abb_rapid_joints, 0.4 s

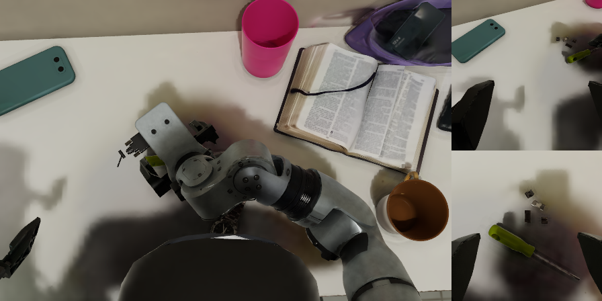R joints -62 -5 41 -3 92 63 -68, 263 91 92, 51 38 -77, 60 -80 0, 81. L joints 15 38 77 -51 -14 77 -85, 153 281 189, 77 -30 -57, -34 -94 3, 82. Camera 112 9 721, 22 0 -98, 0 -100 0
T_ROB_R: MoveAbsJ [-62.5,-5.0,41.1,-3.2,92.0,62.7,-67.6], vmax, fine, tool0;
T_ROB_R: g_MoveTo 81.0;
T_ROB_L: MoveAbsJ [14.5,38.5,76.5,-51.3,-14.5,77.5,-85.3], vmax, fine, tool0;
T_ROB_L: g_MoveTo 81.8;

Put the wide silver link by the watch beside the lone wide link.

Stop;
